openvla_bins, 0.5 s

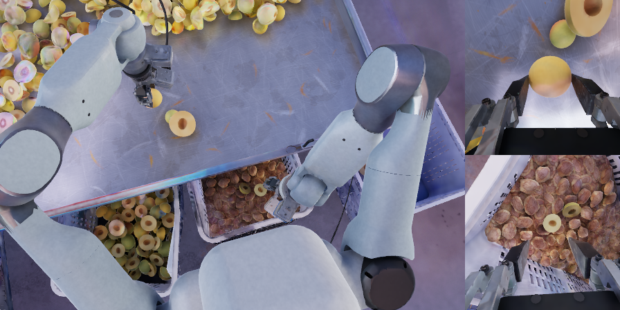R 126 114 1179, -19 13 97, -82 -57 -9, 53. L -223 -160 1042, 0 27 96, -4 96 -27, 54. Camera 1438, 0 -27 -96

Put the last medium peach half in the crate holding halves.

128 128 128 128 128 128 137 128 129 128 128 128 128 127
